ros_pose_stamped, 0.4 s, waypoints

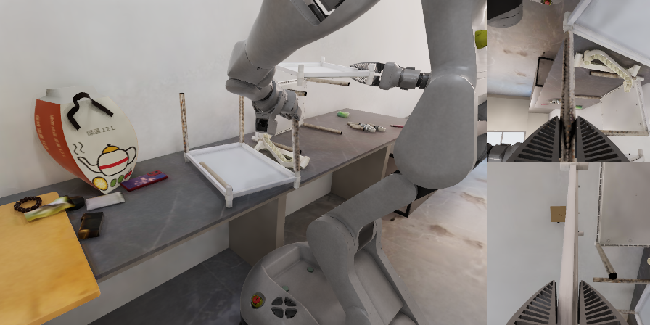R 366 -345 389, 94 32 9, 8 3 -100, 29. L 295 89 284, 28 -85 -45, 95 31 0, 21. Camera -281 782 503, 70 -59 -39, -65 -76 0
right_pose: {position: {x: 0.3658, y: -0.3455, z: 0.3891}, orientation: {x: -0.549, y: 0.394, z: -0.430, w: 0.599}}
right_gripper: {position: 0.0293}
left_pose: {position: {x: 0.2952, y: 0.0890, z: 0.2837}, orientation: {x: 0.499, y: 0.691, z: -0.307, w: 0.423}}
left_gripper: {position: 0.0207}

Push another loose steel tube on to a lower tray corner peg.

right_pose: {position: {x: 0.3659, y: -0.3456, z: 0.3888}, orientation: {x: -0.549, y: 0.393, z: -0.429, w: 0.599}}
right_gripper: {position: 0.0000}
left_pose: {position: {x: 0.2960, y: 0.0850, z: 0.2805}, orientation: {x: 0.498, y: 0.692, z: -0.307, w: 0.424}}
left_gripper: {position: 0.0133}
